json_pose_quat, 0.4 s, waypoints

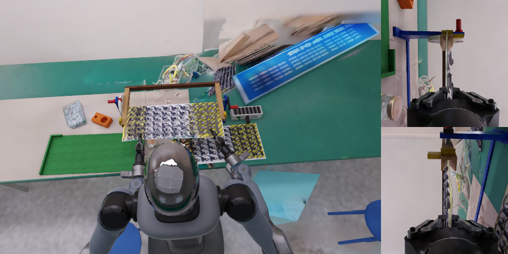R 432 -186 172, 89 46 -2, -3 0 -100, 9. L 427 216 172, 100 1 -2, 2 -1 100, 9. Camera -116 -39 1245, 47 -3 -88, -6 -100 0
{"right": {"position": [0.432, -0.186, 0.172], "rotation": [0.599, -0.610, 0.374, -0.359], "gripper": 0.009}, "left": {"position": [0.427, 0.216, 0.172], "rotation": [0.490, 0.505, 0.507, 0.498], "gripper": 0.009}}

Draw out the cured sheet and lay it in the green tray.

{"right": {"position": [0.319, -0.179, 0.176], "rotation": [0.601, -0.612, 0.371, -0.354], "gripper": 0.000}, "left": {"position": [0.317, 0.212, 0.175], "rotation": [0.492, 0.507, 0.508, 0.494], "gripper": 0.000}}
